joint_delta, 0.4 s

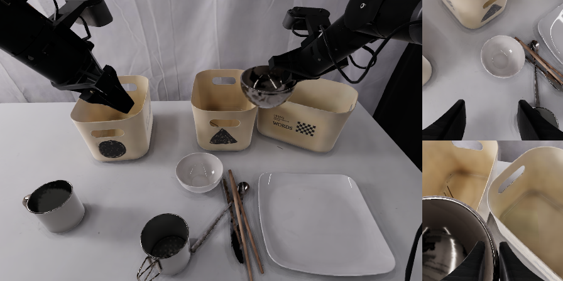R joints 1 107 -92 15 40 -12, 499 -187 232, 63 25 -73, 26 -96 -11, 12. L joints -18 82 -80 -21 65 28, 323 133 282, 37 -41 -84, -65 -76 8, 45. Camera -3 -24 469, 77 2 -64, 2 -100 -2

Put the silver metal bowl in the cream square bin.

R437672216324609702488 L504486507488510470501
